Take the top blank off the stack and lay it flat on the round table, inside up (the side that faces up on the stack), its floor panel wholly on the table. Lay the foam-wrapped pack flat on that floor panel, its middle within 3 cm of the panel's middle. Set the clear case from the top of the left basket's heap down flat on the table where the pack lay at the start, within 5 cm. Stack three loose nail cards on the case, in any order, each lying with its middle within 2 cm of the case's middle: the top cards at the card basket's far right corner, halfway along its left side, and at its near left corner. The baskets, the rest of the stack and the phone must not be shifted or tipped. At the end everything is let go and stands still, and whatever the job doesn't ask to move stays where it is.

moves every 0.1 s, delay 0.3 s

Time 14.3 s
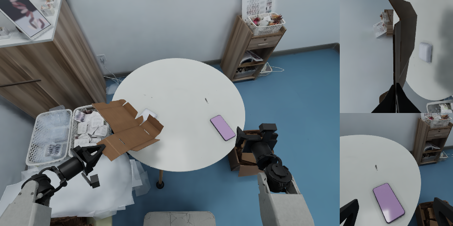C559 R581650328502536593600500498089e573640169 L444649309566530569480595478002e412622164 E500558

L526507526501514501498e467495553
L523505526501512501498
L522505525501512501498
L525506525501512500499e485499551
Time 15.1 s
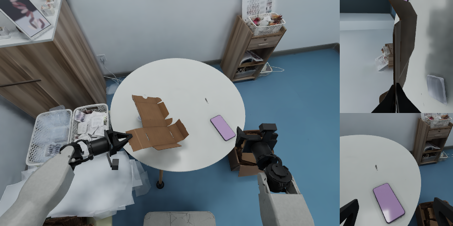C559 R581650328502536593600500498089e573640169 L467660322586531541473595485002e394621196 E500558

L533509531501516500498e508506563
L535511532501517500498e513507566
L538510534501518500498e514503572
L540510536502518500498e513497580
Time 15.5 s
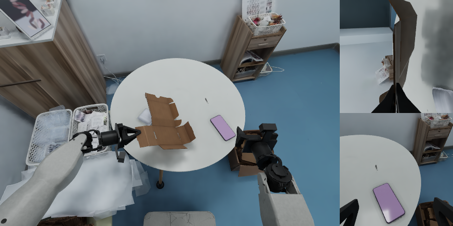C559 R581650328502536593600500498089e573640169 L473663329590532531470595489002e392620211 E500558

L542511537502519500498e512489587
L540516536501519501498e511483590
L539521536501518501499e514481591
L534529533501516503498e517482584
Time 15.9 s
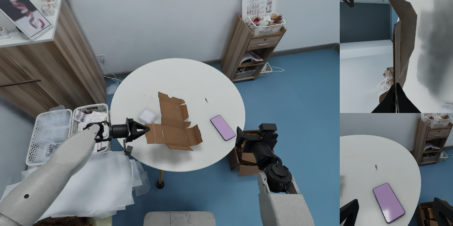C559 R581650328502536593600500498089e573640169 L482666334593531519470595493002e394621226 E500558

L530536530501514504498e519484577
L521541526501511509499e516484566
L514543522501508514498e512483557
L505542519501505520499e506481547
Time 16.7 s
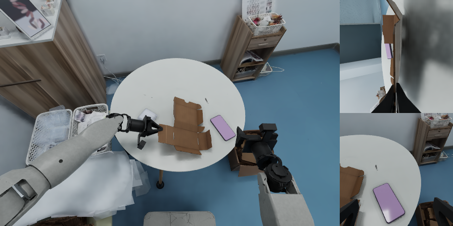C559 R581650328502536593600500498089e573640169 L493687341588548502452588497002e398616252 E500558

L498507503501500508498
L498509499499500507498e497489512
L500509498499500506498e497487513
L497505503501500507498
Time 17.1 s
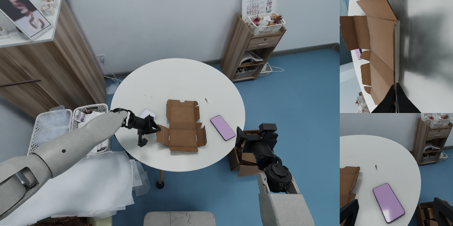C559 R581650328502536593600500498089e573640169 L489693345575566503434575499002e398612258 E500558

L497500510502499506498
L498503505500500505498
L499506500500500504498e499491510
L500504499e498491509
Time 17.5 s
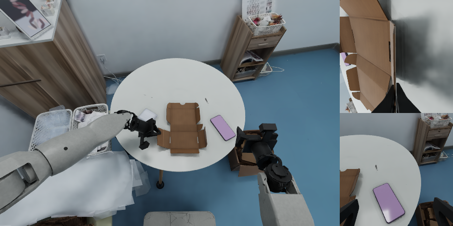C559 R581650328502536593600500498089e573640169 L489697344569572503428569498002e398609261 E500558

L498499502
L499495506
L498499501
L498500500
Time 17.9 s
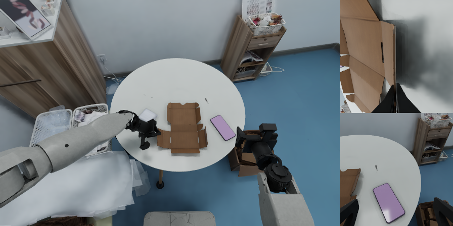C559 R581650328502536593600500498089e573640169 L490699343567574502426567498002e398607263 E500558

hold
hold
hold
hold
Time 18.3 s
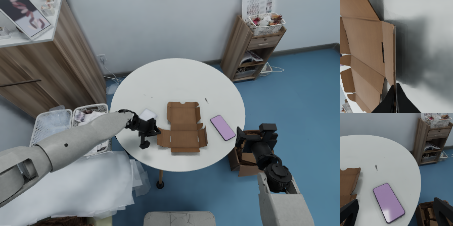C559 R581650328502536593600500498089e573640169 L489699344567575502425567498002e398607264 E500558

hold
L500500501500500500526
L500500501500500500526
L501500500500500500519
hold
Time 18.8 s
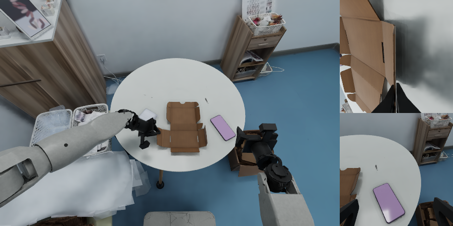C559 R581650328502536593600500498089e573640169 L489699344567575502425567498008e398607263 E500558

hold
hold
hold
L494491500
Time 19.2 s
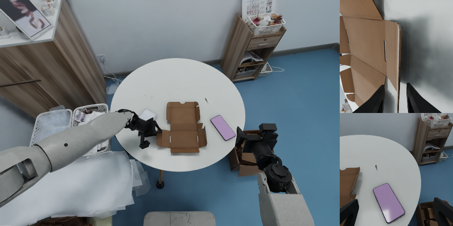C559 R581650328502536593600500498089e573640169 L489699344567575503425567498026e397606263 E500558

L488482500
L482474503499498502500
L477472508499496504500e480476501
L482477510498493505540e485478504
L486482515497490507540
L490489517496487509540
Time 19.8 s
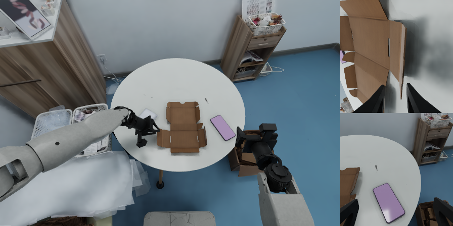C559 R581650328502536593600500498089e573640169 L484691344565576502424565495026e393602263 E500558

L496496514495487509530
L498498514495487510518
L498498515495487510507
L499496517495486509500
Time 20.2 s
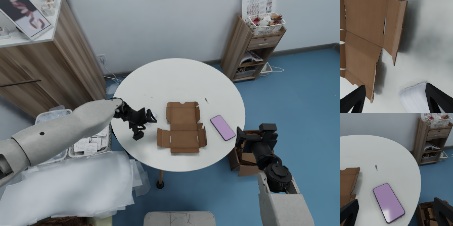C559 R581650328502536593600500498089e573640169 L477686350553585508418553477083e391597265 E500558

L498495518495486509500
L497496518495486510500
L496497518495486510500
L497497517495486510500
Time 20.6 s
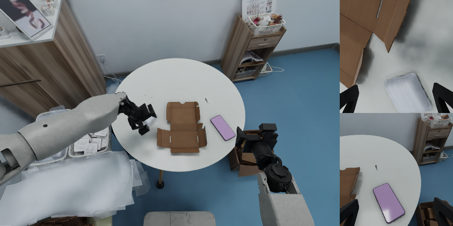C559 R581650328502536593600500498089e573640169 L475686355537592509418537456089e394597269 E500558

L497496517495486510500
L497496518495486510500
L497496519495486510500
L498498518495486510500
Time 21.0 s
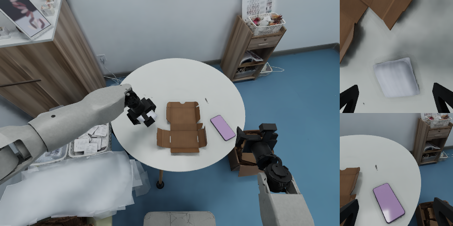C559 R581650328502536593600500498089e573640169 L472685361520598507425520437089e399598275 E500558

L499499517496487509500
L500505513497490507500
L501509509497493505500
L500510505498495503500
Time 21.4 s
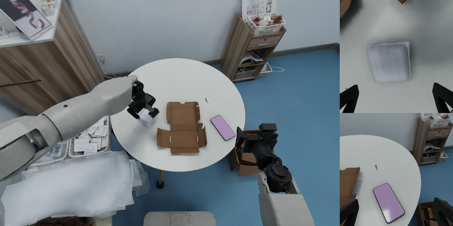C559 R581650328502536593600500498089e573640169 L469684368504600503438504422089e407598281 E500558

L500510501
L500510499
L499510500
L500511498
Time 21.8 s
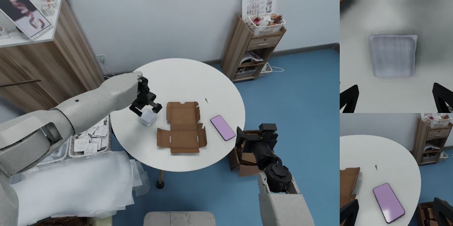C559 R581650328502536593600500498089e573640169 L469686371499600501443500418089e412599284 E500558

L501511497
L503510498
L502506499
L501504499
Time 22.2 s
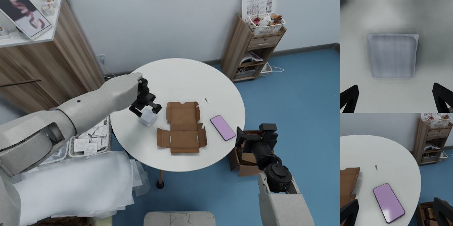C559 R581650328502536593600500498089e573640169 L468689372499600500444500417089e413600285 E500558

L500503499
L500503499
L500503499
L500502499
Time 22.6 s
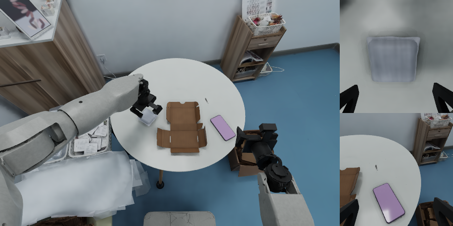C559 R581650328502536593600500498089e573640169 L468690372499600500444500417089e414601285 E500558

L501502499
hold
hold
hold
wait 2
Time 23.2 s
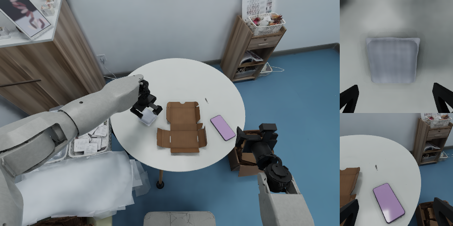C559 R581650328502536593600500498089e573640169 L469691371499600500444500417089e414601285 E500558

L500505500
L500511501
L501519500
L503522499
L504521499
L503513499
L502509500
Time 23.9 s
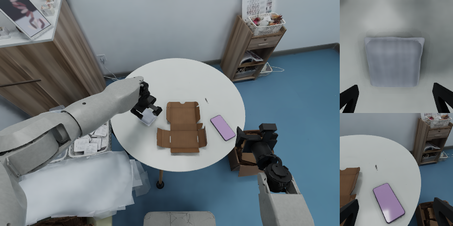C559 R581650328502536593600500498089e573640169 L468697372499600501444500417089e417603285 E500558

L501508501
L499509501
L501509499
L502508499
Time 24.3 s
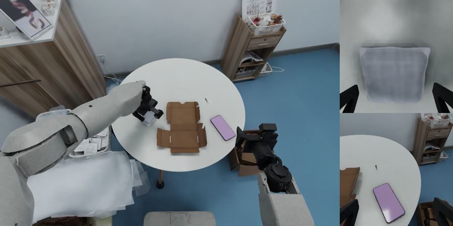C559 R581650328502536593600500498089e573640169 L469701372499600501444500417089e420605285 E500558

L502508500
L501507500
L501504500500500500460
L500501500500500500460
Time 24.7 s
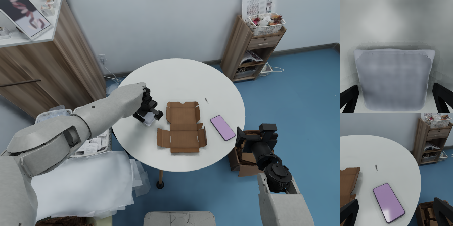C559 R581650328502536593600500498089e573640169 L469705372499600500444500417089e421606285 E500558

L500500500500500500460
L500500500500500500460
L500500500500500500460
hold
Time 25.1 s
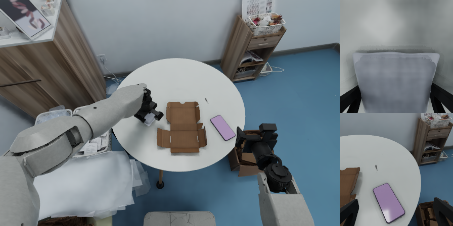C559 R581650328502536593600500498089e573640169 L469706372499600500444500417080e422606285 E500558

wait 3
L500493500
L500486500
L500473500
L497462502
L504453501501506499490
L512451498501513499490
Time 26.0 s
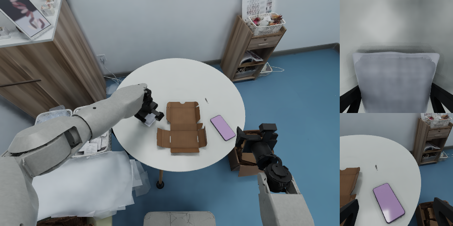C559 R581650328502536593600500498089e573640169 L471703370499600499443498418080e420605285 E500558

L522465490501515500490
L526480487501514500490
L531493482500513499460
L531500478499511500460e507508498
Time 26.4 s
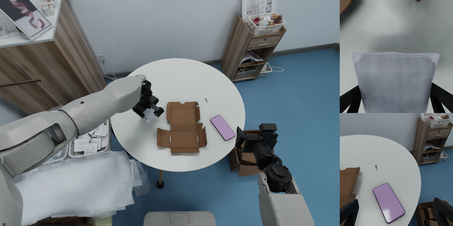C559 R581650328502536593600500498089e573640169 L474686369499600501433500426073e414600285 E500558

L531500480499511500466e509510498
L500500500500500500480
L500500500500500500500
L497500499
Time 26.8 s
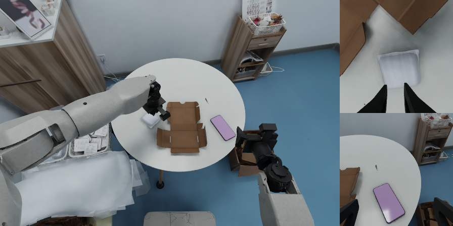C559 R581650328502536593600500498089e573640169 L485684362499600500421500438001e414600285 E500558

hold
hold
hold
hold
